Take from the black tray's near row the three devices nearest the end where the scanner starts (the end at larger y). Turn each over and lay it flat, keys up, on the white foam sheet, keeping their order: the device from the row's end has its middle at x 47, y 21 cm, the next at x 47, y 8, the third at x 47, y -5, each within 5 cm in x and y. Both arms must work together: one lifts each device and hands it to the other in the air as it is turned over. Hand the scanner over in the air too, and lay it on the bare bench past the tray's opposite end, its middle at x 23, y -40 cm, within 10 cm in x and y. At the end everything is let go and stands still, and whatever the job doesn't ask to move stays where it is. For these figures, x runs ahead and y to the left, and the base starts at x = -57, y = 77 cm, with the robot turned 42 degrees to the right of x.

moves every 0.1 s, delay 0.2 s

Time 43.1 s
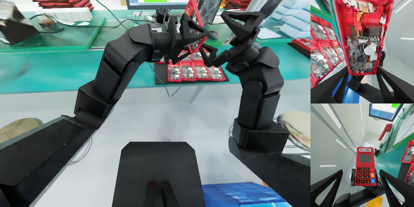C560 R538529327418469548489591541092e600594250 L533534322597505522514409460063e431578289

R503502503 L499495503
R504502503 L499497502
R503502503 L500498501
R502502502
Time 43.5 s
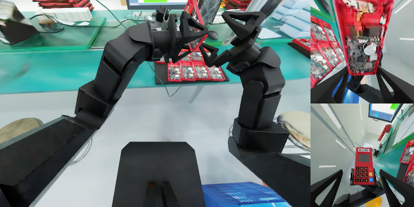C560 R539529328418468548489590541092e600595250 L533533322597504522513409460063e432578289

R501502501
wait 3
R492498505500499501500
R483495510499499502500
R472491515499498503500e468505528
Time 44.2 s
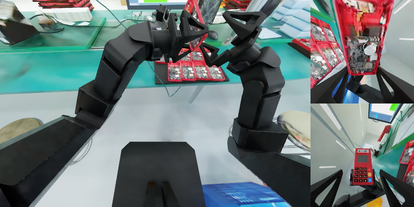C560 R540529329419468549489591541092e597595252 L533533322597503522512409460063e432578289

R467486516500498503500e462504533
R474487511500497504500
R479492509
R481494511
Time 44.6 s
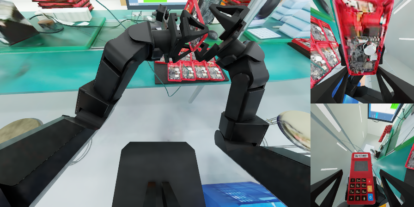C560 R529526335420465548483591539092e588597259 L533533322597503522512409460063e432578289

R485494507e487498514
R491495501e489500507
R497497499
R500498500
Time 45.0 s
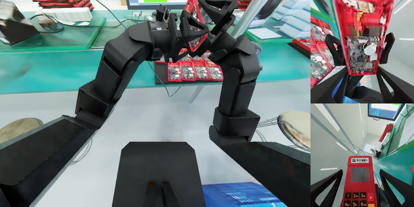C560 R524525337419466548484591538092e584596264 L533533322597503522512409460063e432578289

R500498500500500500460
R501498500500500500460
R500497500501500500463
R500498500501500500478
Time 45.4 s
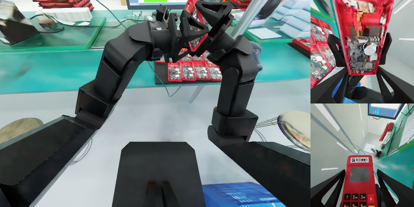C560 R524525338419466548484591538064e583597264 L533533322597504523513409461063e432578289

R500498500500500500478
R500499500500500500478
L500499499501500500526
L500500499501500500526
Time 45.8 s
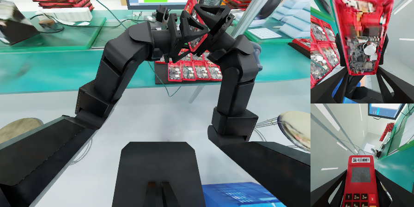C560 R524525338419466548484591538064e583596264 L533533322597504522513409461063e432579289

L500501500500500500521
R499498498 L500504502
R499498498 L500502501
R500498498 L500502501
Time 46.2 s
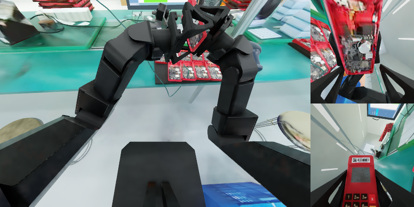C560 R525526338420466549484591537063e583596265 L533532322598502522511409459087e432579289

R500498498
R503498505501500496490 L492501499
R506497512502501493490 L484501497
R504500525502503486490 L477499494499500503493
R501509536500505482490 L472499492499499506493
R494512538500504481490 L473493492500500508500
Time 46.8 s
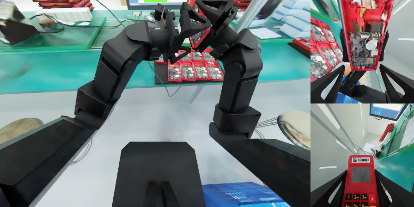C560 R525523341417471548493590542063e586592269 L529533322597505522513408462084e429578289

R490513536500504481490 L476490491501501509500
R484516535499504481490 L479487494502500511500
R481516534500504481490 L482491493499501513500
R488513522499502488490 L490490495501501507500e495482510
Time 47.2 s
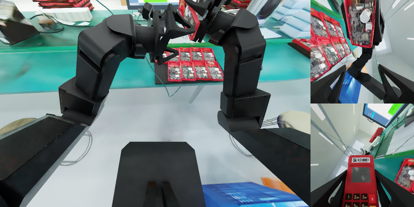C560 R521525354415491553519587545063e591581280 L520534320595520522527410467080e422572290

R489514523498502488490 L492492496501501508500e497481511
R487517529499504483490 L490497493497501512500
R490512524499503488490 L494490495502501508500
R490511523500504488490e494484515 L492491495502502509500
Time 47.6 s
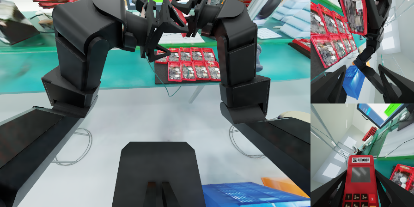C560 R513528362417507555537581546063e592573288 L515532320592535520540413471080e418563294

R486520529500505484490 L489502493497502514500
R486515521498502490490 L492496497500501510500
R484511520499501489490 L492494498500500510500
R483519526500503485490 L490502495496501514500
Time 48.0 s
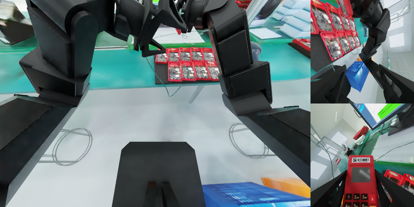C560 R510531371422520560553572545063e590564295 L512529318586546520550419469080e416551299

R487514522499503489490 L492496499500501510500
R486517520499502489490 L490494501500500510500
R486523526500503485490 L488502498496500514500e496468505
R488519521499502489490 L491497500499500510500e497475504
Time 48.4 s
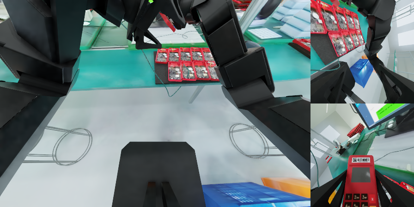C560 R505534378428531563566560546063e587556301 L510530317579560515561426473080e414540302

R488518521499502489490 L492496499499500509500
R488523526500504484490 L489502497496500514500
R490519521499503489490 L491496501499500510500
R487518520500502489490e478489510 L490494501499500509500
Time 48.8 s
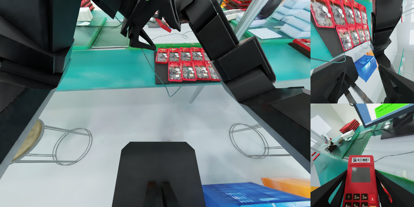C560 R502540387438542566578545543063e582550305 L506530315567573512573436475080e413529304

R489524526500504484490 L486502498495500513500
R490521520498504489490 L490498501499499510500
R489518520500503488490 L495496503501498504500
R490523526501504484490 L497503500
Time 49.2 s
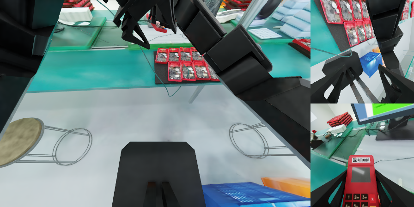C560 R496545394447551568585532542063e574543310 L503528316558581511581446475080e412518304

R492519521499504489490 L498502499
R491519519499503490490 L498501499
R493524525501503486490 L498501499
R493530529500505486490 L498502499
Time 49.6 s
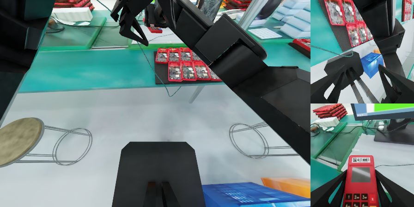C560 R492550401457556571590517541063e564536313 L503528316557582511581447476080e412515304

R492532525499504489490 L498501500
R500535521499504492490
R507535519498505494490
R509530513498504496490
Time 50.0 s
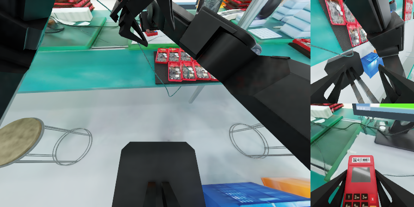C560 R487559411467559573592503539063e551531314 L502529316556582510582447477080e411515303

R508524509498503497490
R505514504
R504508502
R501503501500501499522
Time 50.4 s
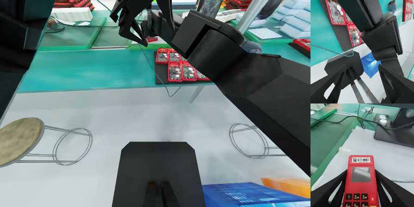C560 R489567414470561573593501537063e545529314 L502529316556582510582447477080e411515303

R501503500500501499522
R500503499500501499518
R499504499
R498504499
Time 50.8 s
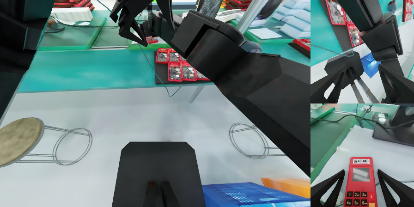C560 R490567415471561573593501536083e544529314 L502529316556582510582447477080e411515303

R498504499
R500503499
R503495498
R505487495
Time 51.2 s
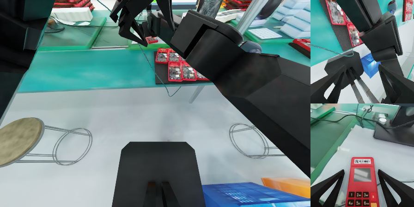C560 R489567414471561573593500537083e544529314 L502529316556582510582447477080e411515303

R509476489501498503509
R522473486501498505509
R522485490500499504506
R520489487499499506500
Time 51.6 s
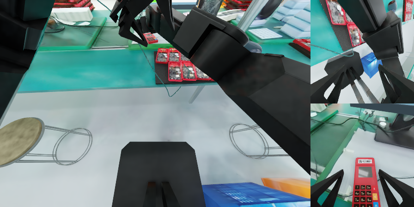C560 R490559410470561573593501537091e551531314 L502529316556582510582447477080e411515303

R521489480498498509500
R519488481500497509500
R531492484499499509500
R531495480498499511500
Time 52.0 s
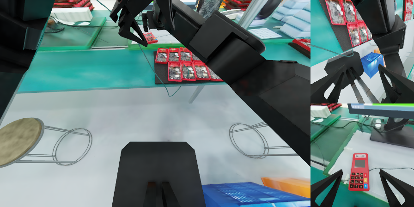C560 R498554405464559572592508539092e566536312 L502529316556582510582447477080e411515303

R533495477499498512500
R536496478498498511500
R536494478498498511500
R535492477499498511500
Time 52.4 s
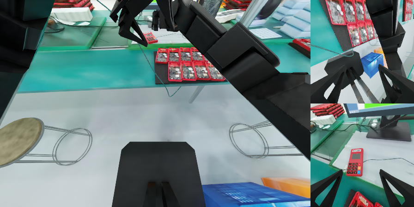C560 R509553397455555570589522541092e581543308 L502529316556582510582447477080e411515303

R524496485500499507500e522518485
R524497485499499507500e521519484
R528495482499499510500
R535494477499498511500
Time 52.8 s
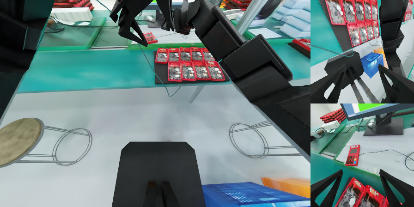C560 R518551391447551568585532542092e593549301 L502529316556582510582447477080e411515303

R532497487499501506500
R528496487499501506500 L504505501499501502500
R527493481499498509500 L508509503498501505500
R536495476499498510500 L511511505498500506500
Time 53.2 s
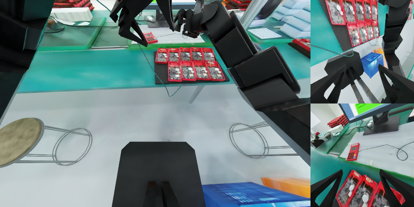C560 R527549385441545566580542543092e601555294 L502529316556583510582448477080e412515304

R533499487499501506500 L509505504499500503500
R528497486499500506500 L514509504499501506500
R527493480499498509500 L518516507498500510500
R537494477499499510500e521516470 L524520508497501512500
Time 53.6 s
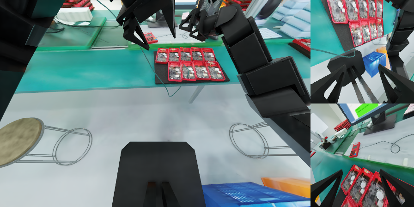C560 R536547378434539564573552544092e608559287 L504533317549587508586454478080e416511305

R531498486499501505500e515511478 L516512506498500507500
R527496486499501506500 L514513507498499507500
R528493480499498509500 L518516508498500509500
R539495477499500509500 L523521509497501512500
